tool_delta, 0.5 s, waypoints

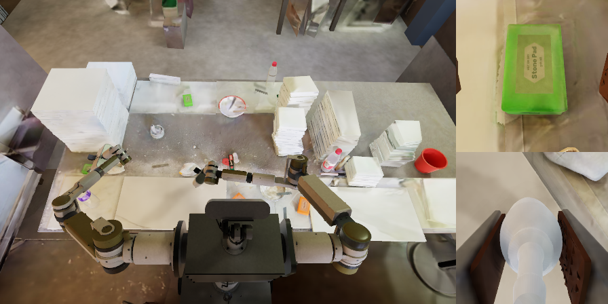R -127 1295 603, -29 94 19, 57 0 82, 29. L -743 1286 681, -70 71 6, 9 1 100, 84. Camera 1368, 2 85 52, 100 -3 0

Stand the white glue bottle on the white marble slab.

R458558336477500563471 L498501499499500500500
